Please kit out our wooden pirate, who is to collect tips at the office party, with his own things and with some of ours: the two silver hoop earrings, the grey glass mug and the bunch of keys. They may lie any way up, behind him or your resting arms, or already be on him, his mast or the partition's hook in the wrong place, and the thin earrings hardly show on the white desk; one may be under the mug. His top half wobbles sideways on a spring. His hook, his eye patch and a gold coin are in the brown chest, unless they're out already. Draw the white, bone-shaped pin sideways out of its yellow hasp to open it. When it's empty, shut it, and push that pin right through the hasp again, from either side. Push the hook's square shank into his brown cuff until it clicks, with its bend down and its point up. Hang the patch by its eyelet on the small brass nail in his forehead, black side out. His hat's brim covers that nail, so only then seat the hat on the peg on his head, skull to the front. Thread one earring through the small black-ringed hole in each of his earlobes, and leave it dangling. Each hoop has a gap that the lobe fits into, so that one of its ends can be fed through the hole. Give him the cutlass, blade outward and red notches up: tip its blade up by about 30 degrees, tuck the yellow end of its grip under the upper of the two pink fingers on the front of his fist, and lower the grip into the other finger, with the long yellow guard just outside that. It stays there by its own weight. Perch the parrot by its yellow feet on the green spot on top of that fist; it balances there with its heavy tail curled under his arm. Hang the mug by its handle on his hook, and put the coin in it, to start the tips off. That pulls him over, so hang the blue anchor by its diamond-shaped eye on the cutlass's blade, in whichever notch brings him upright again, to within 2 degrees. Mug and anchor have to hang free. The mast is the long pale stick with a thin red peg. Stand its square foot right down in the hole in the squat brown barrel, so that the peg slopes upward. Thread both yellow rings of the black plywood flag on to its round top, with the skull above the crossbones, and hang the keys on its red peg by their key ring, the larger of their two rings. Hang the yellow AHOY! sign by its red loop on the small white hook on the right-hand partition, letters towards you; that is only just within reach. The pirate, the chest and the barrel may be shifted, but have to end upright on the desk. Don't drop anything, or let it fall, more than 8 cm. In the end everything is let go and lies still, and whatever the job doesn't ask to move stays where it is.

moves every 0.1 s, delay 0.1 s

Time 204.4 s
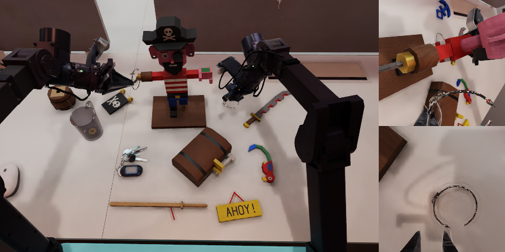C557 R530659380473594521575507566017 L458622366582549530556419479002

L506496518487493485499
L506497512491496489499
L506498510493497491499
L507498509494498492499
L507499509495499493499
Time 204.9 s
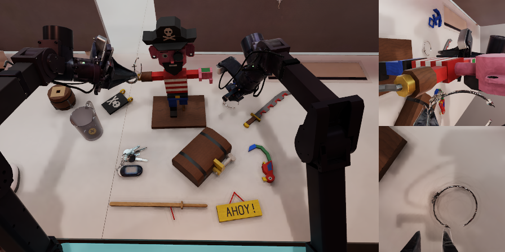C557 R530659380473594521575507566017 L459622371586542530545411497002

L507499508495500493499
L506499505497500494499
L507500505497500495499
L508500505496501495499
L507501504497501496499
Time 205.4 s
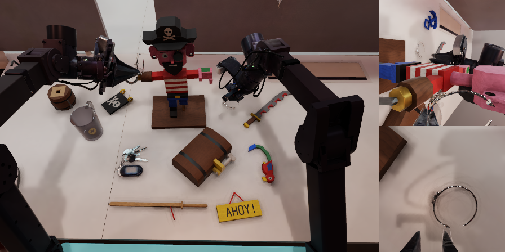C557 R530659380473594521575507566017 L461622374588538530538408505002

L504500502499501497499
L503499501
L502499501
L502500500
L502500500
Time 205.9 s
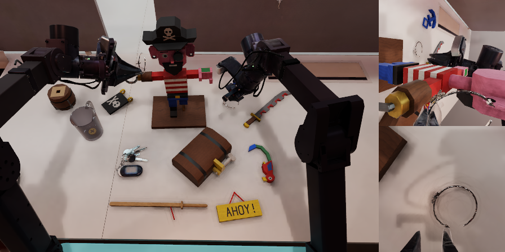C557 R530659380473594521575507566017 L462622374588537529537407507002

hold
hold
hold
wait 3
L504500500
L508500500
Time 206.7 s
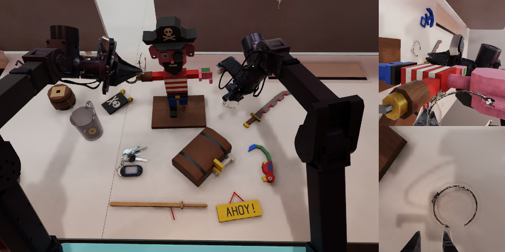C557 R530659380473594521575507566017 L463622374589536528535407506002

L510501500
L508501501
L506501502501499501499
L503501503
L503501502
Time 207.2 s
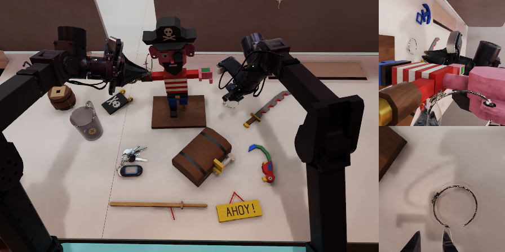C557 R530659380473594521575507566017 L467622374590535527534406505002

L504501502
L505501502
L502500502
L499501503
L498501503
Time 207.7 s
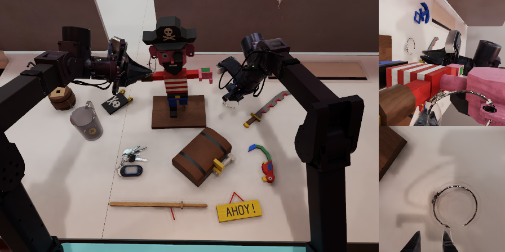C557 R530659380473594521575507566017 L470622374590535527534406505002

L498501502
L498501502
L498501502
L499500502
hold
hold
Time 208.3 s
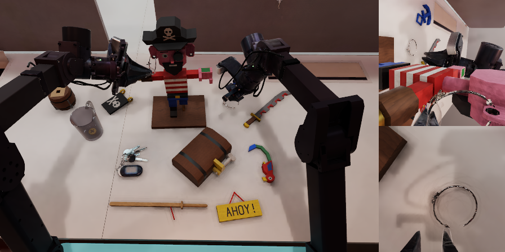C557 R530659380473594521575507566017 L469623374589535528535407506002

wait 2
L499499501501500500499
hold
L499499502
L499499504
L499500504
L498502504
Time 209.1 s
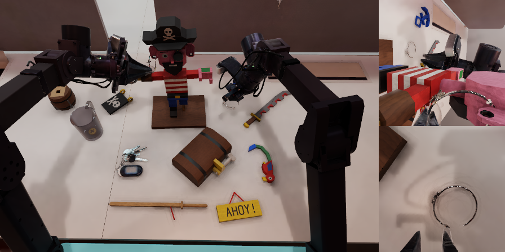C557 R530659380473594521575507566017 L469622375589535528535407504002

L498502504
L497501505498499500499
L496501505
L496502505
L496502505
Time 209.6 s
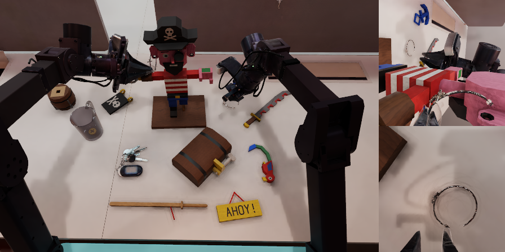C557 R530659380473594521575507566017 L470622375590535526535406505002

L496502505
L496502505
L496502505
L496502505
L496501505
L497501504
L498501502
L499501501
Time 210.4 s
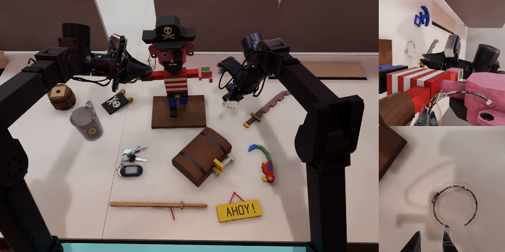C557 R530659380473594521575507566017 L469622376590535527535406506002

hold
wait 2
L499502499
L499502498
L500502496
L500502495
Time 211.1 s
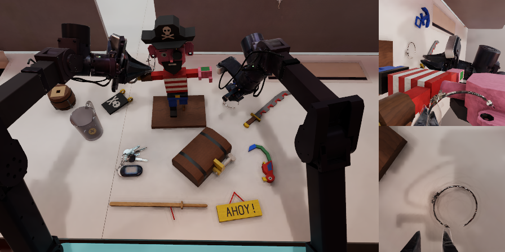C557 R530659380473594521575507566017 L469622376590535528535406505002

L501502494
L502501494
L505498492500503498499
L506497492500504498499
L507497492500504498499
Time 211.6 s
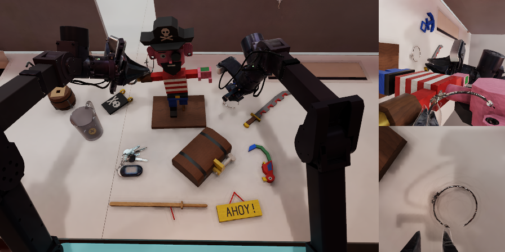C557 R530659380473594521575507566017 L467623376587537531537407507002

L507497491500504498499
L507497492499504498499
L505497493499504498499
L505497494500503498499
L504497496501503498499
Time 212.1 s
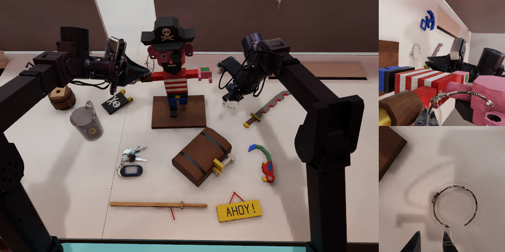C557 R530659380473594521575507566017 L468623375588537530536407507002

L502498498
L501498499
hold
hold
hold
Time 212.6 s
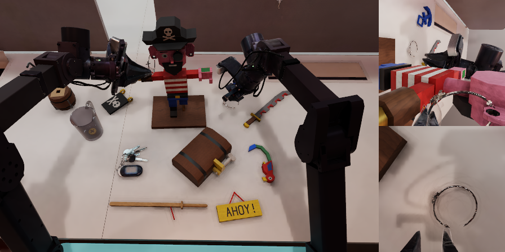C557 R530659380473594521575507566017 L469623374589535528535407506002

hold
L499499500
L499499501
L499500502
L499500504
L498501504
L498502505497500500499
L498502505497500500499
L498503504
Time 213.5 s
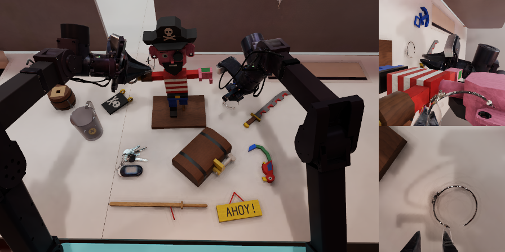C557 R530659380473594521575507565017 L469621375590534526534406505002

L497503504
L496503504499497501499
L496504504499497501499
L496503504
L496503504499498502499
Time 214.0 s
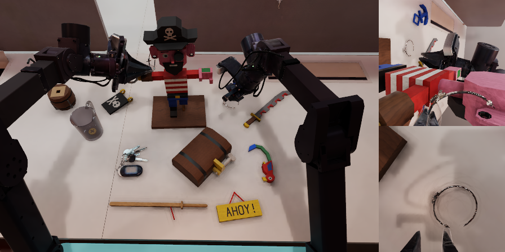C557 R530659380473594521575507565017 L469621375590534526534406505002

L497503504
L497503504
L497503503
L497502503
L498502503
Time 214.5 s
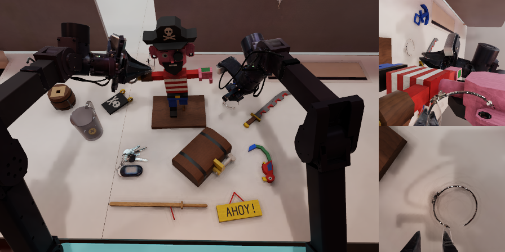C557 R530659380473594521575507565017 L469621376590535526534406506002

L499502502
L500502501
L500502501
L500502501
hold
hold
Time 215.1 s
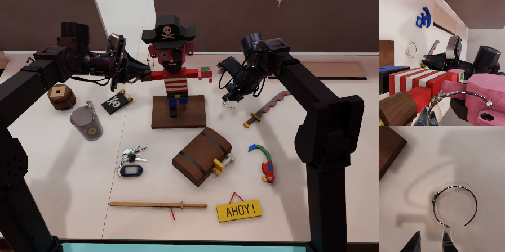C557 R530659380473594521575507565017 L467623377588537529537407507002

L503497496
L504498496
L504497496
L503497496
L502498496
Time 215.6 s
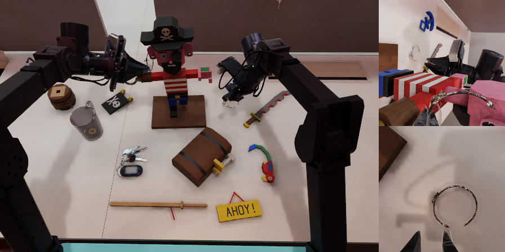C557 R530659380473594521575507565017 L467623377588537529537407507002

L502498496
L502498497
L501499498
hold
hold
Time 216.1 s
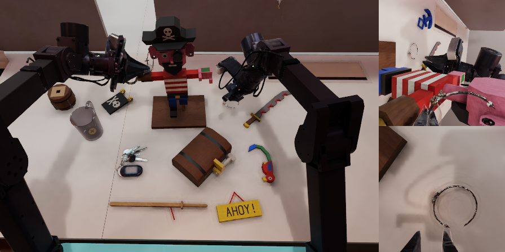C557 R530659380473594521575507565017 L468622377589536528535407507002

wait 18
L500500500499499499499
L500500500498498499499
L501498500497498499499
L500497500497497499499
L500498500497497499499
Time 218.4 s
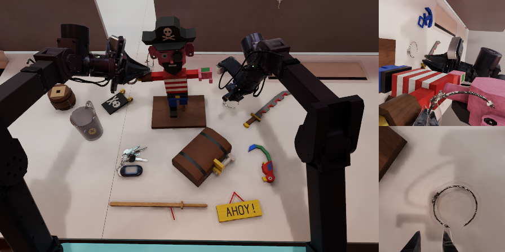C557 R530659380473594521575507565017 L468623376589536528534407511002

L500498501497497499499
L500499501497497499499
L500499501497497499499
L500499501497497499499
L500499501497497499499
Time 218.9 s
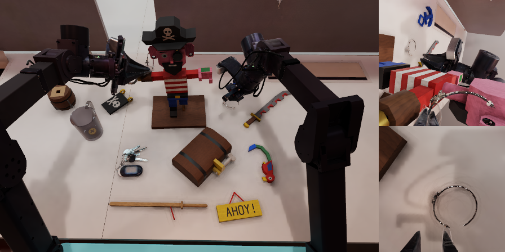C557 R530659380473594521575507565017 L468623376589535528532407517002

L500498501497497500499
L500499502497497500499
L500499501497497499499
L500499501497496499499
L500498501497496499499
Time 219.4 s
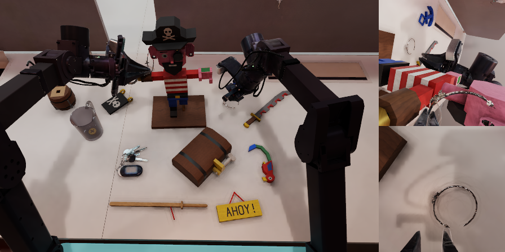C557 R530659380473594521575507565017 L468623375589535529529407523002

L500498502497497500499
L500499502497497500499
L500499501496497499499
L500499501496497499499
L500499501497497499499
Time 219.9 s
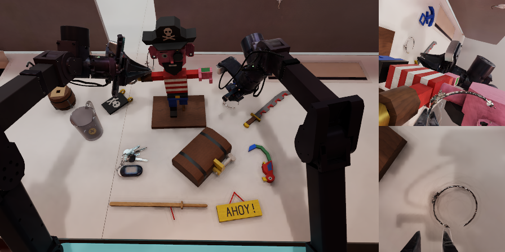C557 R530659380473594521575507565017 L468622375589535530527408529002

L500499501497497499499
L500499501497496500499
L500499501497496500499
L500499501497497499499
L500500502496497499499
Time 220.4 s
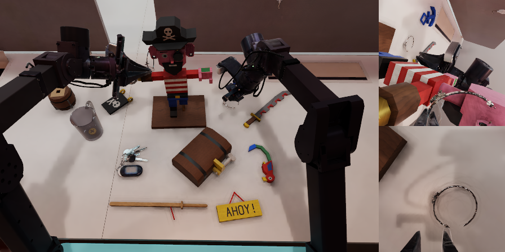C557 R530659380473594521575507565017 L469622374588535531524409534002

L500499501496497499499
L499499501496497499499
L500499501496497499499
L500499501496497499499
L500500501496497499499
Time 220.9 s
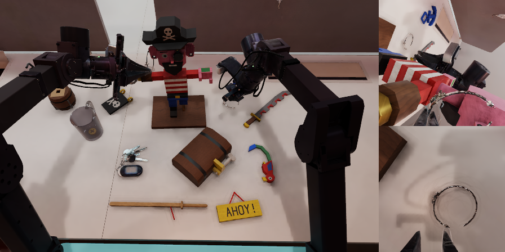C557 R530659380473594521575507565017 L469622374588535531521411541002

L500499501496497499499
L500499501496497499499
L500499501496497499499
L500499501496497499499
L500499501496497499499
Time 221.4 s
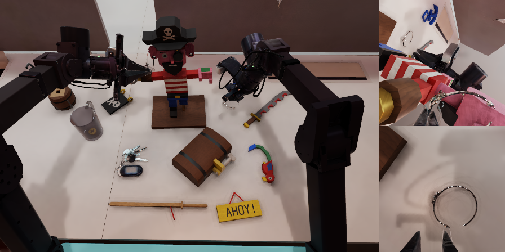C557 R530659380473594521575507565017 L469622374588535531518414547002

L500499500496497499499
L500499500496497499499
L500499501496497499499
L500500501496497499499
L500500501496497499499
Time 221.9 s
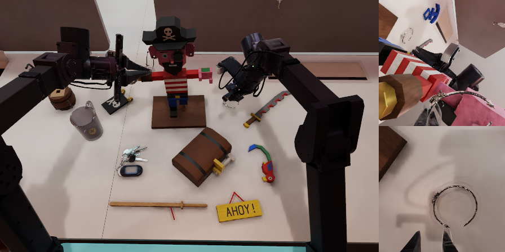C557 R530659380473594521575507565017 L469622373588535531515416552002

L500499501496498499499
L500499502496498500499
L500499501498498500499
hold
L499501502
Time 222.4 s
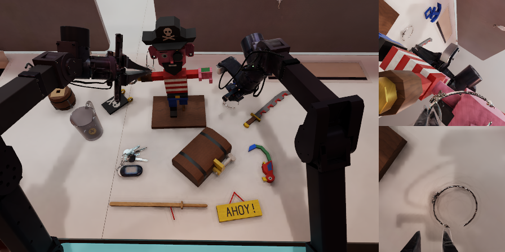C557 R530659380473594521575507565017 L469621373588536531513419557002

L499499502
L499499502
hold
hold
hold
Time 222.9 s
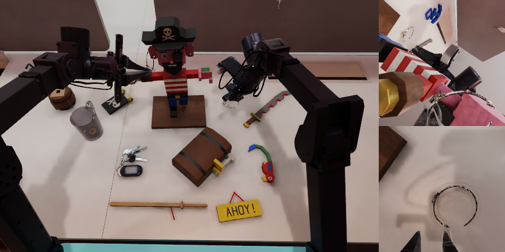C557 R530659380473594521575507565017 L469622373588536532513419557002

hold
hold
L500500500500500500514
L500500500500500500514
L500500500500500500510
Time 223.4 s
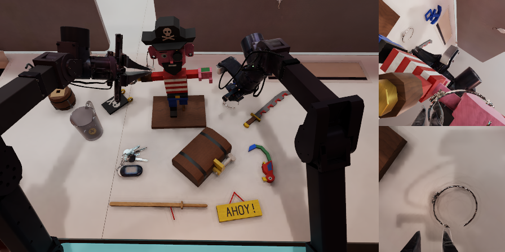C557 R530659380473594521575507565017 L469622373587536532513419557014

hold
hold
hold
hold
L495498498
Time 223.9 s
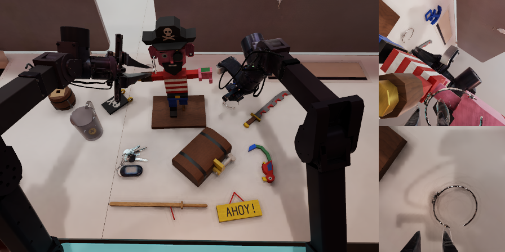C557 R530659380473594521575507565017 L469622373587536532513419557015

L490495496
L487494494
L487495493
L489496493
L492497493
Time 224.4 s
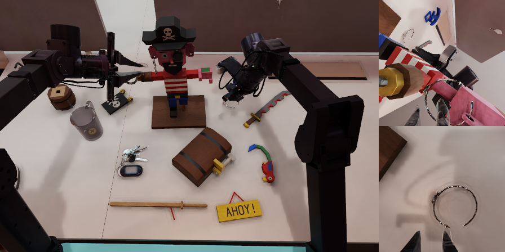C557 R530659380473594521575507565017 L464619372587536533512419557015

L494497494
L495497495
L494498495
L494498495
L494497495
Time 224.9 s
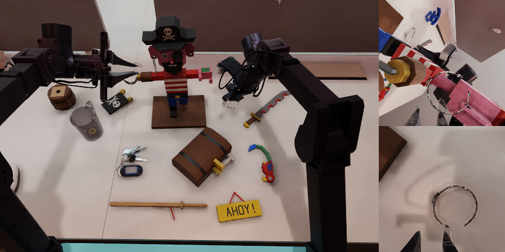C557 R530659380473594521575507565017 L461618371587537533513419557015

L497498496
L500499496
L501500497
L501500497
L501501497
L501501497
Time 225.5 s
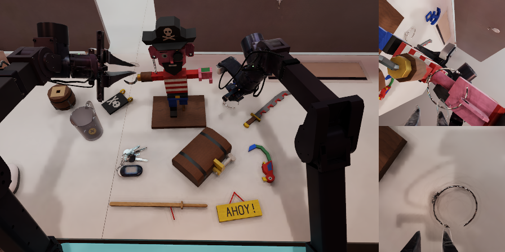C557 R530659380473594521575507565017 L460617370587536533513418556015

L501501498
hold
hold
hold
R500500500499503501500 L502502497498499502513
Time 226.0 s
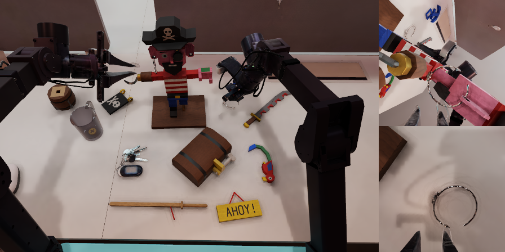C557 R530659380473594521575507565017 L460617370588536532513418556015

R500500500498506502500 L503503495496499505513
R500500500497508502500 L505506490494496511508
R500500499497508503500 L508507486493495516500
R500501499497508503500 L507508483491494518500
R499501499496508503500 L504510482490494518500
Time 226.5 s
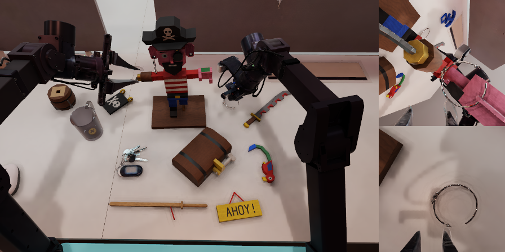C557 R530659380473594521581510558017 L463619365581550531521425563028

R500500500497509503500 L500510485491494514500
R500500499497509503500 L499509488493494511500
R500501499497508503500 L499506491495495509500
R500499500497508503500 L498506492496496508500
R500499500497508502500 L499508488494495511500
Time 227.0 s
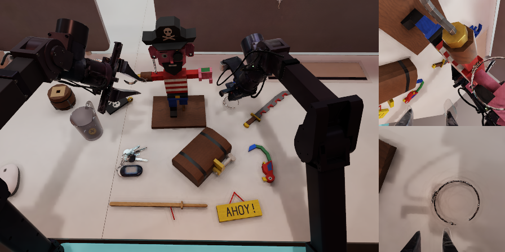C557 R530659380472594520587515547017 L464622358569567529530437572028

R500499500497508502500 L499510484492493513500
R500501499497508502500 L498512480490492516500
R500501499497508503500 L496515478490490518500
R500501499496509503500 L495517477490489519500
R500501500497509503500 L494518477490488519500
